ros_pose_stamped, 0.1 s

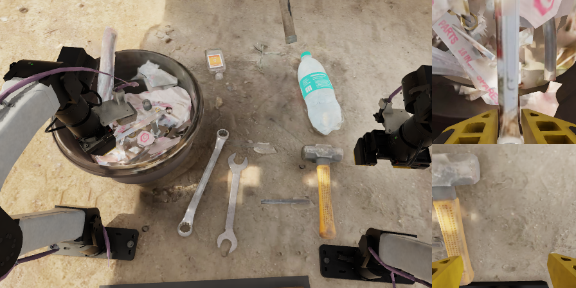R 197 -320 131, 7 1 -100, 0 -100 -1, 68. L 197 297 128, 7 -5 -100, -72 -69 -2, 18. Camera -113 12 734, 48 4 -88, 8 -100 -1
right_pose: {position: {x: 0.1969, y: -0.3198, z: 0.1307}, orientation: {x: -0.999, y: -0.001, z: -0.035, w: 0.003}}
right_gripper: {position: 0.0682}
left_pose: {position: {x: 0.1975, y: 0.2973, z: 0.1285}, orientation: {x: 0.918, y: -0.394, z: 0.045, w: 0.011}}
left_gripper: {position: 0.0183}

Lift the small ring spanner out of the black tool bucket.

right_pose: {position: {x: 0.1968, y: -0.3197, z: 0.1307}, orientation: {x: -0.999, y: -0.001, z: -0.034, w: 0.002}}
left_pose: {position: {x: 0.1991, y: 0.2926, z: 0.1349}, orientation: {x: 0.915, y: -0.398, z: 0.059, w: 0.023}}
left_gripper: {position: 0.0000}
